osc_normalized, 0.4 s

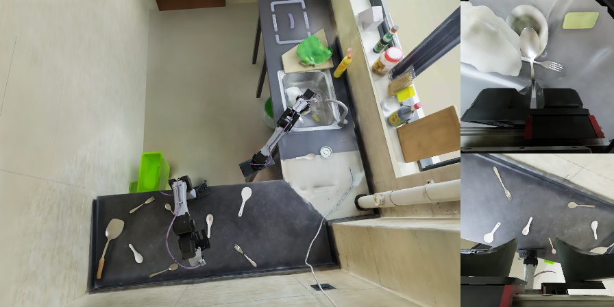R 273 -277 324, 50 -2 -87, -3 -100 0, 87. L -251 712 -91, -5 33 -94, 99 12 -1, 8. Camera 242 -78 1632, -23 11 -97, 42 91 0

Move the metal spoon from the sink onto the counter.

[0.000, 0.000, 0.000, 0.000, 0.000, 0.000, -1.00, 0.114, 0.209, 0.191, 0.107, -0.006, -0.088, 1.00]
